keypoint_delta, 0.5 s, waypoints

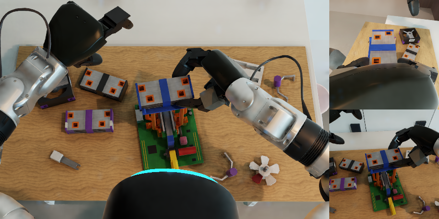R 23 680 321, -86 49 -13, -16 -3 99, 43, tips -31 58 136, -32 108 128, -56 40 57. L -94 634 390, 43 82 38, 65 -57 50, 69, tips 9 43 133, 9 124 137, 43 42 57. Camera 859, -1 92 38, 100 1 0

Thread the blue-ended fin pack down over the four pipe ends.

R501508500494498540508502456i500500500 L500500500504497503496503497t500501500
